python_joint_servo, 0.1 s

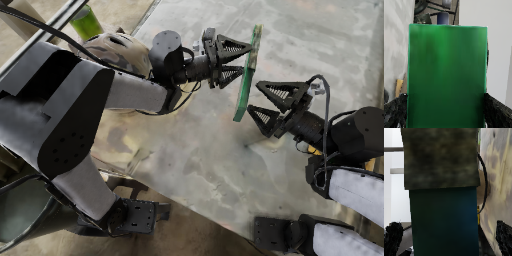R joints -4 78 12 67 -63 93, 279 -99 177, 52 85 -1, -4 1 -100, 94. L joints -22 111 50 61 51 -90, 382 -67 182, 29 -96 0, 1 1 100, 74. Camera 53 0 552, 36 9 -93, 11 -99 -6
right.servo_j([-0.073, 1.362, 0.202, 1.174, -1.108, 1.623])
right.gripper.move(0.094)
left.servo_j([-0.383, 1.941, 0.872, 1.072, 0.890, -1.573])
left.gripper.move(0.074)

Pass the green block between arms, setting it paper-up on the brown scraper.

right.servo_j([-0.031, 1.388, 0.250, 1.162, -1.037, 1.599])
left.gripper.move(0.033)
